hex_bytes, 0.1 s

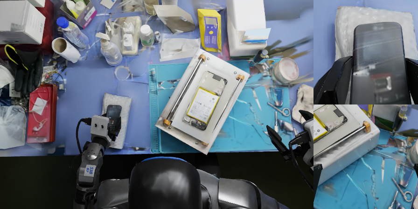R 257 593 22, -34 63 70, 91 3 42, 82. L -217 809 44, 17 65 74, 98 -1 -21, 49. Camera 847, -8 99 11, 100 8 0

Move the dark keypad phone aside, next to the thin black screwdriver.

80080080080080080000083F7EF7E28008008008CE
